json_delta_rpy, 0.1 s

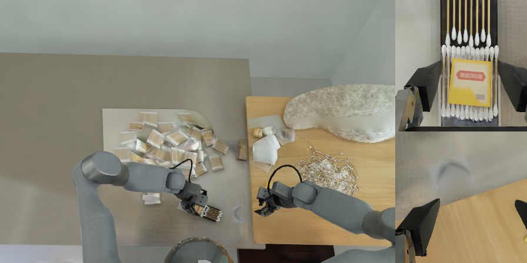R 379 -271 117, 15 39 -91, 94 -34 0, 77. L 374 -26 26, -15 -40 -91, -94 33 1, 60. Camera -1 14 1424, 49 -1 -87, 1 -100 2

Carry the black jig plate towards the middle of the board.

{"right": {"grip": 0.77}, "left": {"position": {"x": 0.6, "y": -1.0, "z": -2.3}, "grip": 0.56}}
